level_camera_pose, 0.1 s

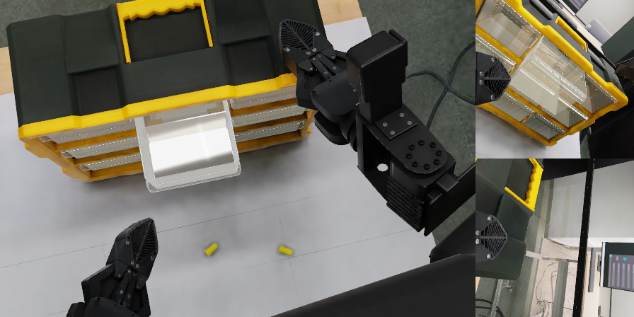R 66 617 291, -45 41 79, 87 1 49, 0. L -117 700 65, 22 41 89, 68 58 -44, 0. Camera 960, 0 98 22, 100 0 0
R516654323455541579587501549000 L471675266522541589568558456000

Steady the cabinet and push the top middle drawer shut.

R517654323455541580587500549000 L477677269525539589562564454000
